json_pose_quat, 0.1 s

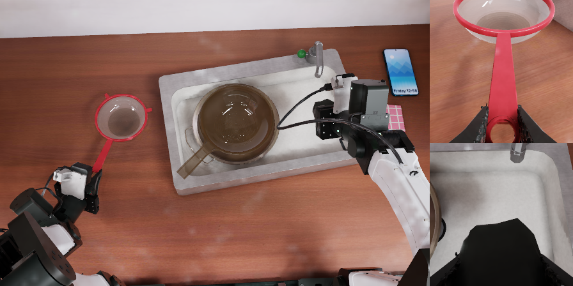R 392 -236 159, 66 7 -75, 11 -99 0, 47. L 299 328 50, 85 -31 -42, -36 -93 -4, 16. Camera 19 34 909, 38 -1 -93, -4 -100 -1
{"right": {"position": [0.392, -0.236, 0.159], "rotation": [0.018, -0.934, -0.051, -0.354], "gripper": 0.047}, "left": {"position": [0.299, 0.328, 0.050], "rotation": [0.081, 0.826, -0.164, 0.534], "gripper": 0.016}}

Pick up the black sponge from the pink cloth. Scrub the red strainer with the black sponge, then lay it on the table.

{"right": {"position": [0.391, -0.235, 0.157], "rotation": [0.019, -0.934, -0.052, -0.353], "gripper": 0.006}, "left": {"position": [0.293, 0.326, 0.041], "rotation": [0.090, 0.834, -0.152, 0.522], "gripper": 0.000}}
